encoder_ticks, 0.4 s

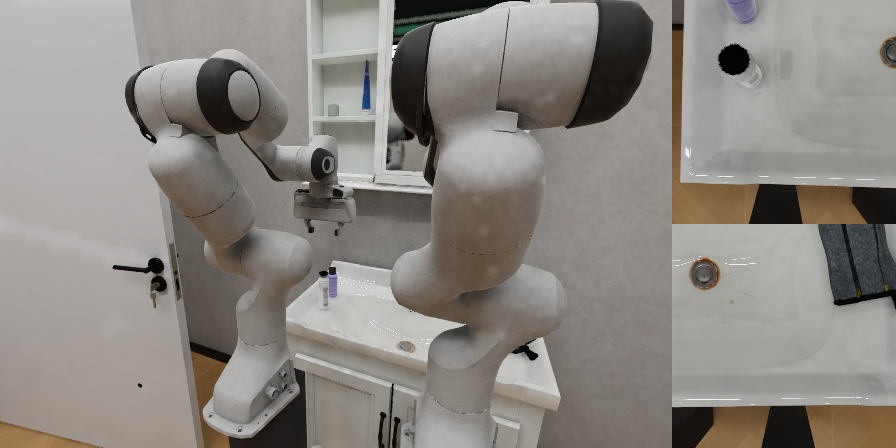R joints 0 -38 -1 -158 1 119 45, 326 -212 298, -2 1 -100, -1 -100 -1, 78. L joints 1 -38 0 -159 -1 119 44, 324 215 290, -3 -1 -100, 4 -100 1, 78. Camera -506 -207 567, 88 40 -26, 42 -91 0
2051,1614,2042,247,2055,3398,2563,78,2056,1613,2047,242,2037,3405,2549,78

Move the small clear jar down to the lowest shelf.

2051,1614,2042,247,2055,3398,2563,78,2067,1570,2057,274,2051,3434,2557,64
